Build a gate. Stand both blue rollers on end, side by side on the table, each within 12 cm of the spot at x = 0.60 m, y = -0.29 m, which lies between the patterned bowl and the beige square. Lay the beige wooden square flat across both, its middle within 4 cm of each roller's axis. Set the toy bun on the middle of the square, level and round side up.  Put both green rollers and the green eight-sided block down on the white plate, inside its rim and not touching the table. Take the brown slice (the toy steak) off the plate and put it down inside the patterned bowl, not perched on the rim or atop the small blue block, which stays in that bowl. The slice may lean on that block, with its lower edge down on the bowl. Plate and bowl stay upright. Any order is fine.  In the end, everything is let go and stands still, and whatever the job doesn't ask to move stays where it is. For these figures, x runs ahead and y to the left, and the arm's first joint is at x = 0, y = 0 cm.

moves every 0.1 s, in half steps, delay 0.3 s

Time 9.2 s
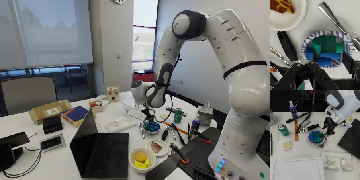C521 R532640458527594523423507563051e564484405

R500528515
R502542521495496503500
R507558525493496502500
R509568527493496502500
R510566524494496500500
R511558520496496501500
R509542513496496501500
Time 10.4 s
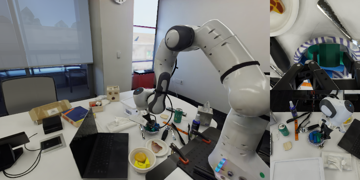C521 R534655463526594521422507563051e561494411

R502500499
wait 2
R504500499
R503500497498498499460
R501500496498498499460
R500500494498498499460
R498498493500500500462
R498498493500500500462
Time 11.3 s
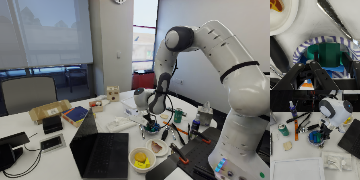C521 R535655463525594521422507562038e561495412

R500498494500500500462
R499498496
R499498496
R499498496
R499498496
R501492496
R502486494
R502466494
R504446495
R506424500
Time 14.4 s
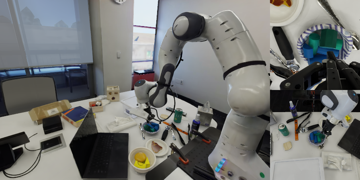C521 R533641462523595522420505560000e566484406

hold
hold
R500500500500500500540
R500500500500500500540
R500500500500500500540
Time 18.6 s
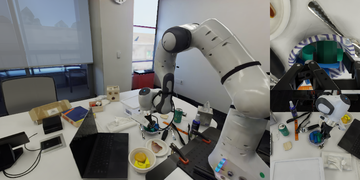C521 R532653463513595528423492563051e556494407

R499508502500502500460e492508498
R497502503500500500462e493504496
R498500501500500500462
R498500501500500500462
hold
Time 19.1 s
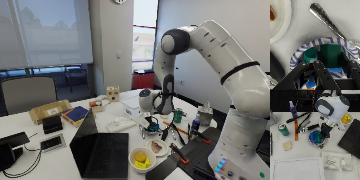C521 R532655463513595528423492564038e556496408

hold
hold
hold
hold
hold
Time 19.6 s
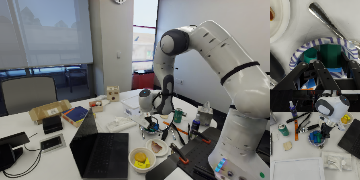C521 R532655463513595528424491564038e555496407

hold
hold
R501492496
R503484497
R504454495498496501490
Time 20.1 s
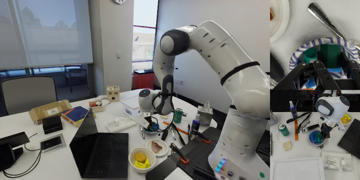C521 R532655463513595528423492564038e555496407

R504424493495490503490
R506406487492480506490
R514396481488470507490
R525418470483462508490
R532444461479458508490
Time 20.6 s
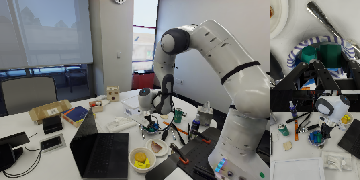C521 R530651464510596528420492559038e558493408

R534468454477454508490
R531482451477452506490
R528488452477452506490
R524488453478450504490
R523488457479450502490
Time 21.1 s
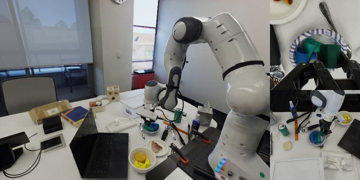C521 R533645460499598517407493536038e572486412

R527492458480450498490
R529496458478450496490
R527500458479450494490
R527500458477448493490
R526500460477448491490
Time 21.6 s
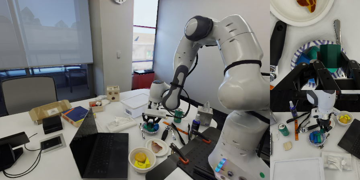C521 R536645454493600503400493505038e588487419

R526500462478448490490
R525500465480448490490
R523500469481448488490
R524500474481448486490
R524500476482448484490e505510506
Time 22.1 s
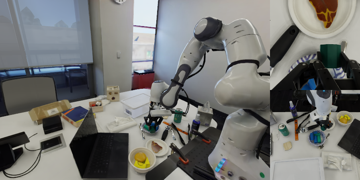C521 R539647446498599488404494473038e599490423

R524500476484450485490e494508505
R525498478484448483490
R525498478485448481490
R524496482488448478490
R521496483490448478490
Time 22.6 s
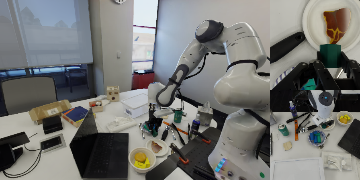C521 R543650440509597477417495444038e600493425

R520502489490446476490
R521510493493446475490
R520516504498456479490
R519520514501466482490
R521518521504476485490
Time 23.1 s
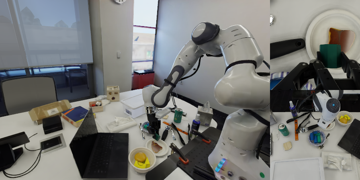C521 R545652433526593473439494421038e596496427

R522516525506480487490
R521512527506482487490
R519504528505486489490
R517502528507488490490
R517504528507490490490
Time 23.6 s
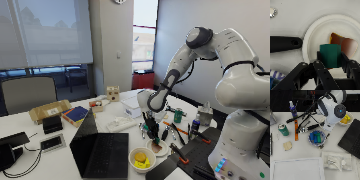C521 R545657431534591475451495413038e591501428

R518506526509492492490
R518506526509494492490
R518506526509494492490
R518506526509494492490
R518506526509494492490
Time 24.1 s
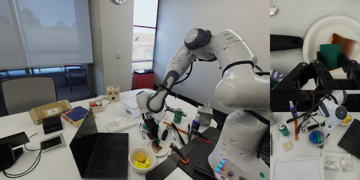C521 R546658431536590476453495412038e589502429

R518504526509494492490
R518504526509496492490
R518504526509496492490
R518504526509496492490
R509498513503498497490
R502492501500500500490
R501492498
R505486504
R510480509504498499490
R516480517507498498490
R521480523507498496490
R522480523509498496490
R526482526509498496490
R527482529512496495490
R525486528512496495490
R525488528512496495490
R526492526509496496490
R524494526509498496490
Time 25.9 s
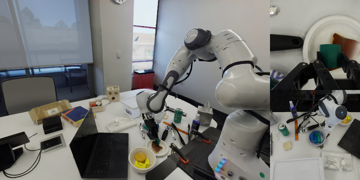C521 R546658431536590476454495411038e590502429

R524496526509498496490
R524498526509498496490
R524498526509498496490
R524498526509498496490
R524498526509498496490
R522498525509498496490
R522498525509498496490
R522498525509498496490
R522498525509498496490
R522498525509498496490
R522490525509498496490
R522480525509498496490
R522476525509498496490
R522472525509498496490
R522472525509496496490
R521472523509496496490
R521472523509496496490
R521472523509496496490
R521472523509496496490
R521472523509496496490
R520474518509498496490
R514480510507498496490
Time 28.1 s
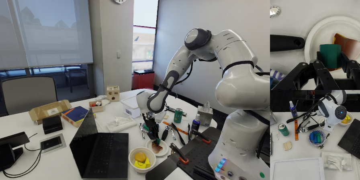C521 R547658432536590477454495411038e590501428

R508486502
R501494496
R499500496
R499504498
R500504500
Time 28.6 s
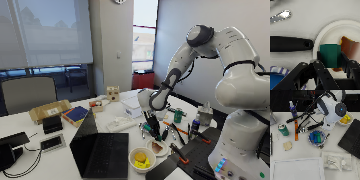C521 R549654435538591481456499410038e591498427

R498504501
R498504501
R496504501
R496504501
R496504501
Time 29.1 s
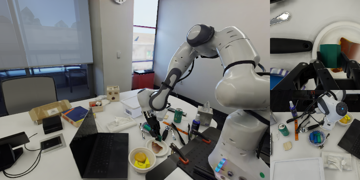C521 R549654434538590481456500410038e591498427

R496506501
R498506501
R498506501
R498506501
R498504501
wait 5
R502504501
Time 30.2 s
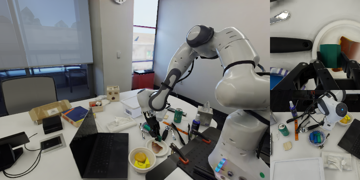C521 R549655434538590481455500410038e591499427

R501510502498500499490
R503512503
R501516502
R502518501
R504518501
R504516501
R504512501
R501508502
R501506502
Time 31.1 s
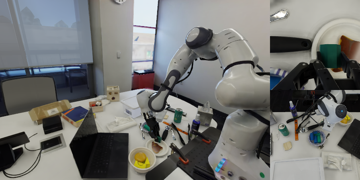C521 R549657434539590480455499411038e591501428

R503504503
R503504503
R505504504
R503504503
hold
hold
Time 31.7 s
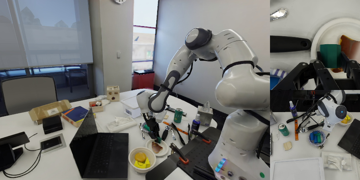C521 R549658434539590480455499411038e590501429

hold
hold
hold
R498500499500500500514
R498500499500500500511
R498500499500500500511
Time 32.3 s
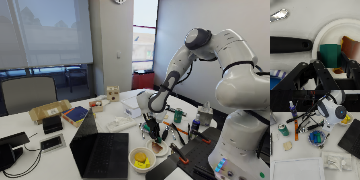C521 R549658434539590480455499410038e590501428

R498500499500500500505
hold
hold
hold
hold
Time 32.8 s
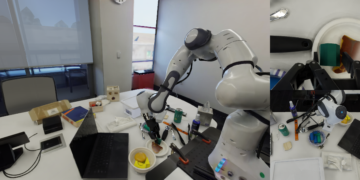C521 R549658434539590480456500410048e590500428

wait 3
R500490500
R498480499
R496450501501502504500
R493418502502504507500
R495406511503508518500
R502404515502512528500
R514426523499514539489
R524450526497514547489
R527470531498514551492
R522482533500514552500
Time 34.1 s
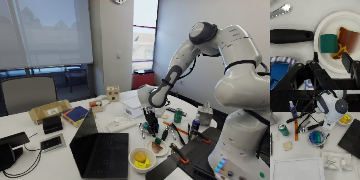C521 R544648439527595482451498413045e597494426

R516484540506512552500
R508486546510510551500
R505490556520510545500
R505494564528510539500e527508501
R504498543521506527500e506504502
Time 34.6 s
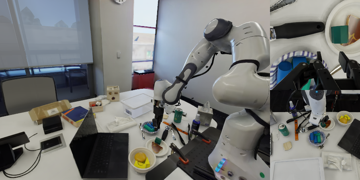C521 R548645450494599485445484418037e613491424

R502498538523510515500
R497496539525512507500
R496494543527512501500
R499486546526512495500
R497480545525510493500
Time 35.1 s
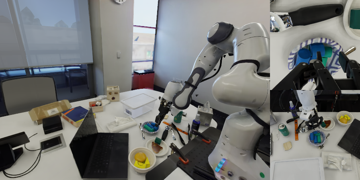C521 R550646460474597501442486420037e612493424

R497478539521510492500
R497482530519510493500
R504490522514512494500
R514498508507510496500
R522506502506510495500
